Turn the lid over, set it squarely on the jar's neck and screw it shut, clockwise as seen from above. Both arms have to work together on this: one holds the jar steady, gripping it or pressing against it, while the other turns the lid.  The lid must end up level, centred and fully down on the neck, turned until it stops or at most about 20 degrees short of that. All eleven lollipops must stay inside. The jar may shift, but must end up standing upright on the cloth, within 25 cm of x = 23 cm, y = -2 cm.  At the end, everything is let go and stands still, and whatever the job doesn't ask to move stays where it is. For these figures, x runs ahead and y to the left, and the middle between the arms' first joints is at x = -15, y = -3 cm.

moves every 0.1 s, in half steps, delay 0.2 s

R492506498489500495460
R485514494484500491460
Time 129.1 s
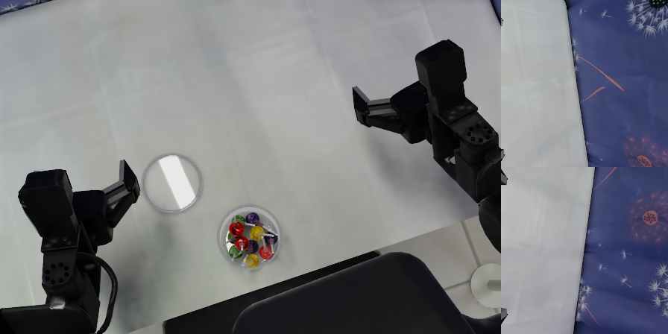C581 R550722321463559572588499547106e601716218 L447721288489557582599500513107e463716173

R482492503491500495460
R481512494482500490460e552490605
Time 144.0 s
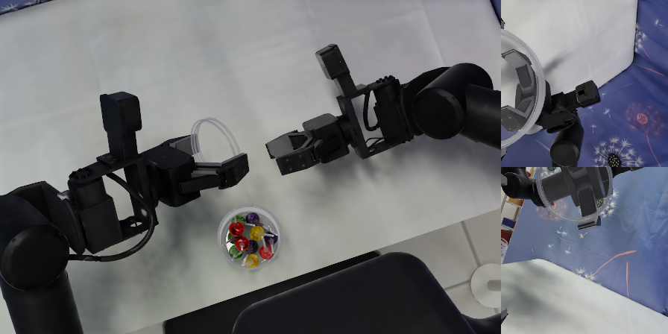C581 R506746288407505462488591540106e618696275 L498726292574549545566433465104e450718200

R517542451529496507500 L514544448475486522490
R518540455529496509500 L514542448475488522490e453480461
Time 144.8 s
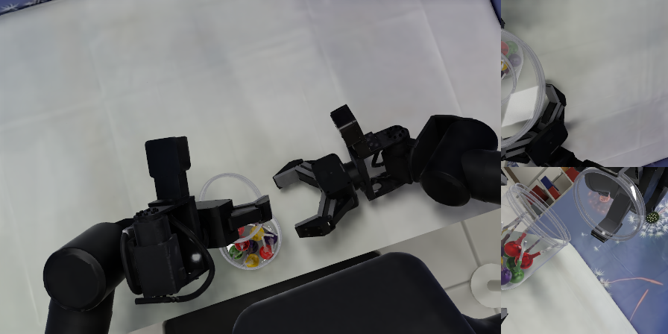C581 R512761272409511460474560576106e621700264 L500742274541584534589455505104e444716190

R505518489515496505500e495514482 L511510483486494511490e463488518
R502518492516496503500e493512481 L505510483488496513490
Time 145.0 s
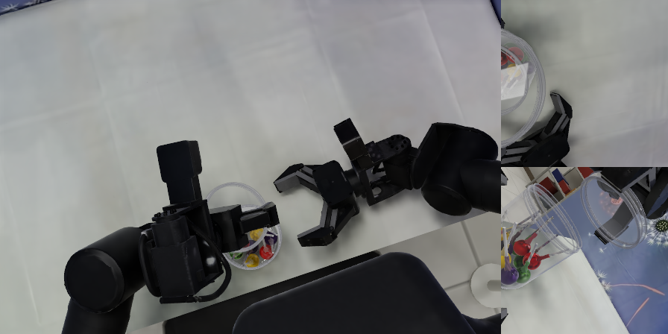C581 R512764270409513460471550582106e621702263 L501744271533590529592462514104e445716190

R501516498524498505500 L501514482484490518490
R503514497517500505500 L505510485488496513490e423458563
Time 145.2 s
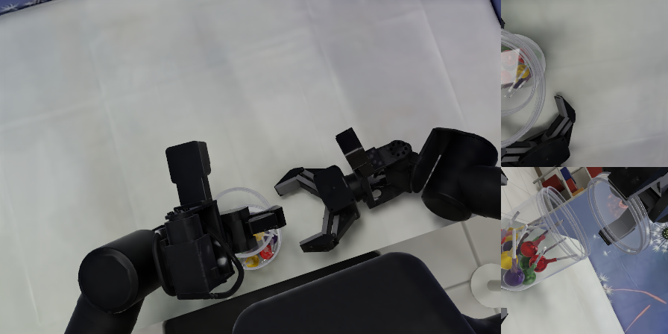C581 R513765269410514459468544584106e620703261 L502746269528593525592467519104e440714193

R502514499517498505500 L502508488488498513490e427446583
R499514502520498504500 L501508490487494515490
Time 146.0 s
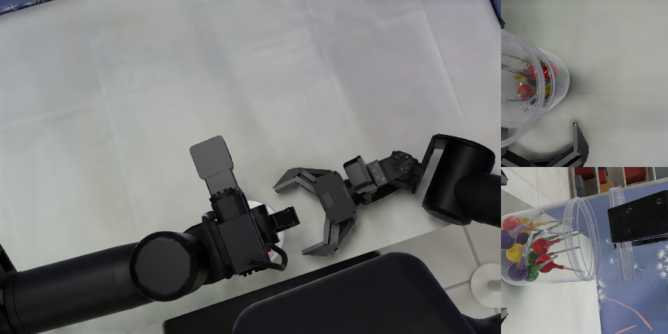C581 R513769268410518460462512592106e617706259 L503749264506600504593493537104e421692230

R499506504518498503500 L500502500496498507490
R501504504 L497500503
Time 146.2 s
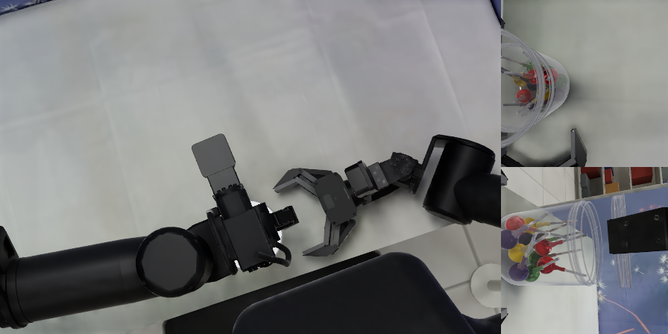C581 R513770268410520461461505592106e616706259 L503750263502600501592498539104e421689235

R499502504 L496502501
hold
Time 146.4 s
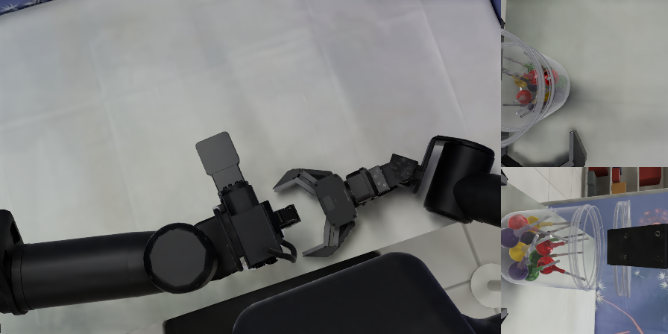C581 R513770268410521461460500592106e616707259 L503750264500600500592500539104e422687239

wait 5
R495500496
R488498492 L501502498
R473496486 L501504498
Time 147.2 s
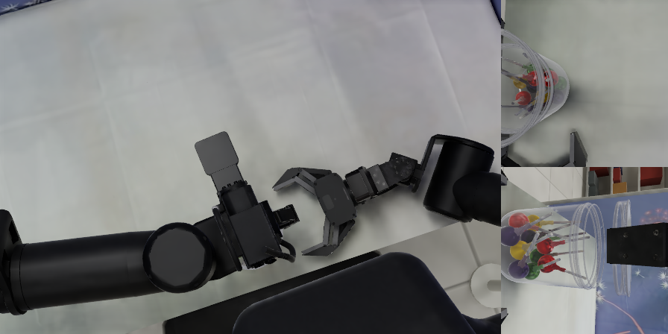C581 R513771268410521461460500592106e616707259 L503750264500600500592500539104e422687239

R462496480 L502504499e500470527
R461496478 L502506499e500462535
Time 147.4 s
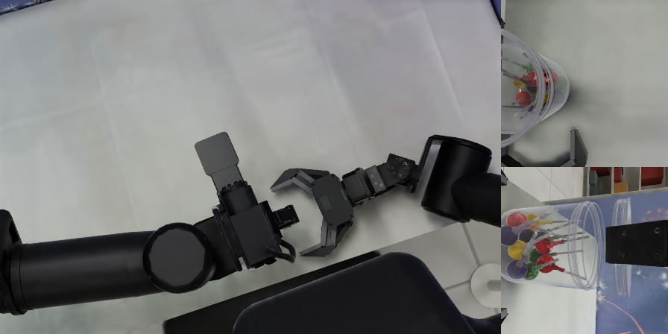C581 R511771268410522461460500592106e615707259 L503750264500600500592500539104e422686239

R462498480
R479498487
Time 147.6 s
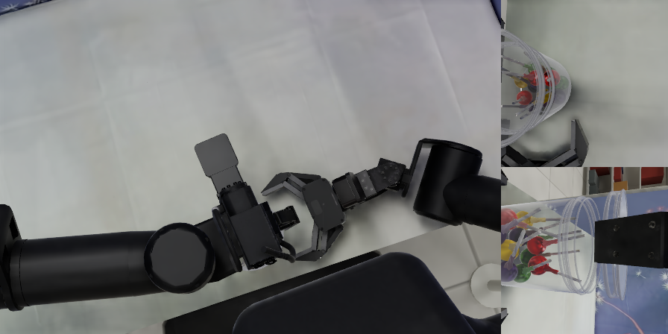C581 R508770266410522461460500592106e614708258 L503751263500600500592500540104e422684241

R481498488 L502502499
R478500489 Le504468528
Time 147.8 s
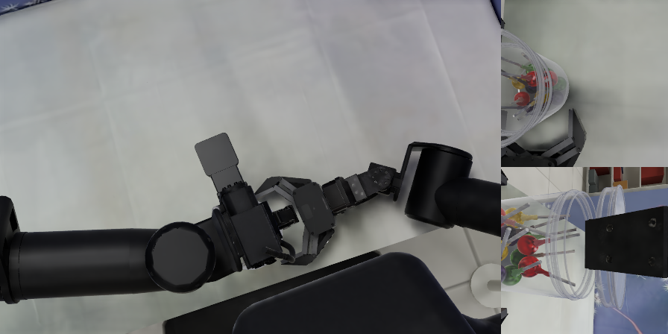C581 R504770264410521461460500592106e612709258 L503751264500600500592500540104e422682243

R480498490 Le504460535
R486498492 L497500503
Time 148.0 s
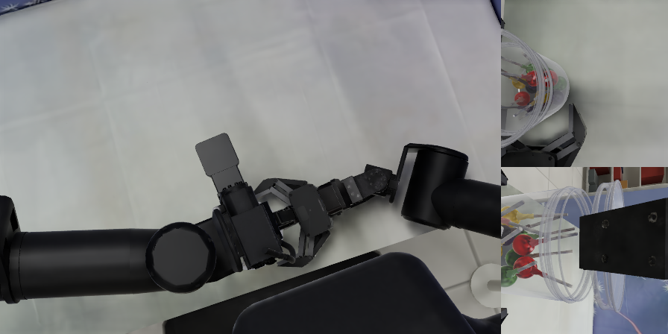C581 R502770263410522461460500592106e612709258 L503752263500600500592500540104e422681244

R488500492
R486500490 L501504498e505468525
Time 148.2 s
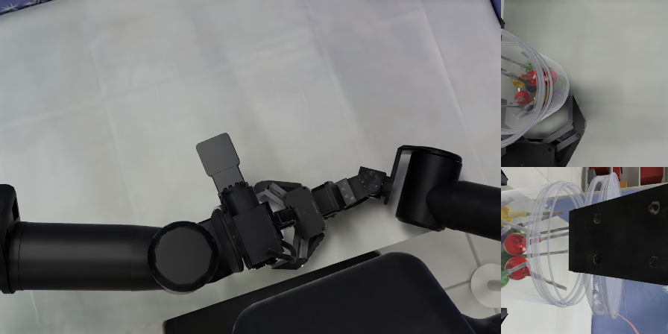C581 R501770263410521461460500592106e611710258 L503751264500600500592500539104e422678246

R492500493 Le507458531
R492500493 L495500503
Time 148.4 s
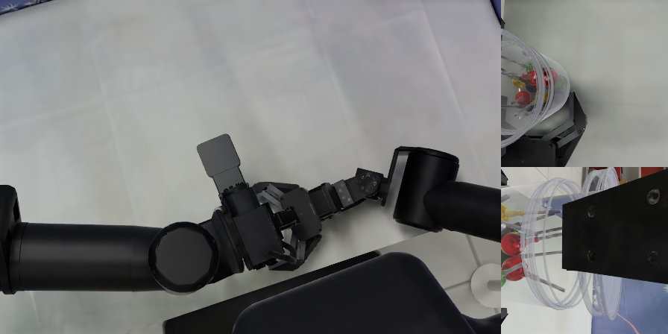C581 R499770262410521461460500592106e610710258 L503752263500600500592500539104e422677247

R489500495
R490500493
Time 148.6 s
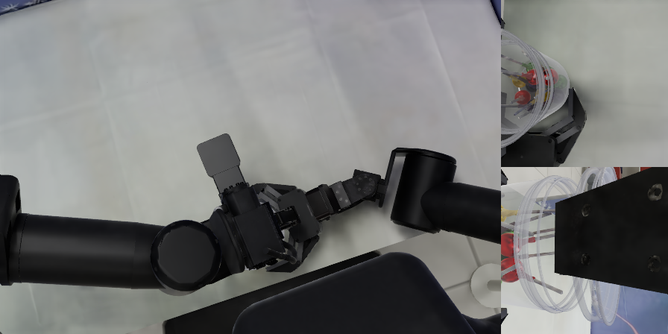C581 R499770262410521461460500592106e610710258 L503752264500600500592500539104e423675249

R493498494 Le509466526
R493500494 L500502500e510464528
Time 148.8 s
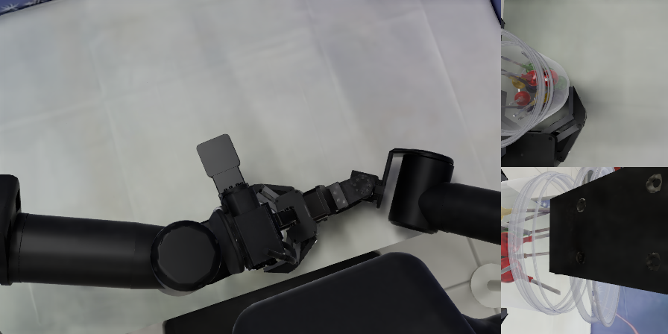C581 R498770261410521461460500592106e609710258 L503752263500600500592500539104e423674250

R495500496 L497500503
R497500497
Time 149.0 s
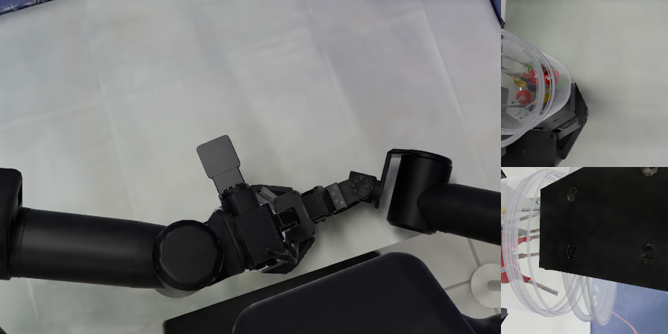C581 R497770261410521461460500592106e609711258 L503752263500600500592500539104e424672251

hold
hold
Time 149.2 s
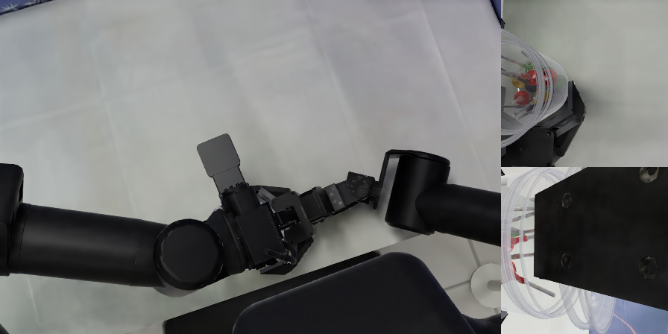C581 R496770261410521461460500592106e608711258 L503752264500600500592500539104e424670252

hold
hold
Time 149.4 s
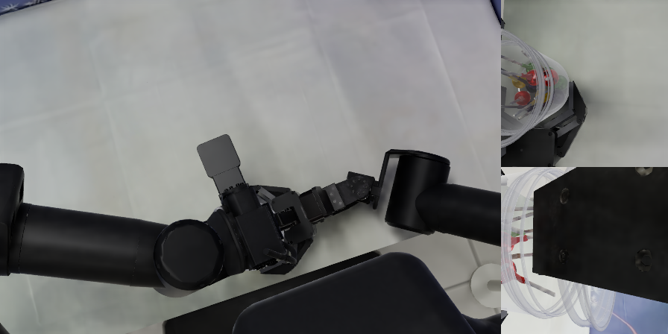C581 R496770261410521461460500592106e608711258 L503752263500600500592500539104e424670252

hold
hold
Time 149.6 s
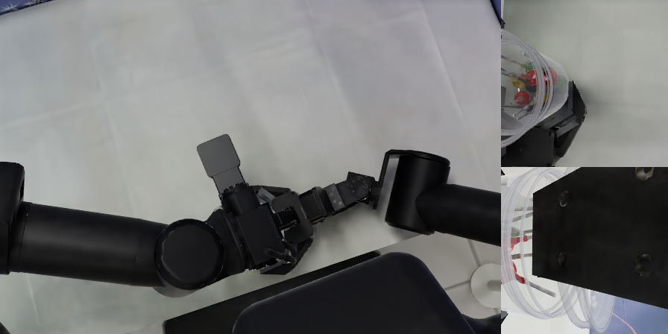C581 R496770261410521461460500592106e608711258 L503752263500600500592500539104e424670253

hold
R502500501500500500473
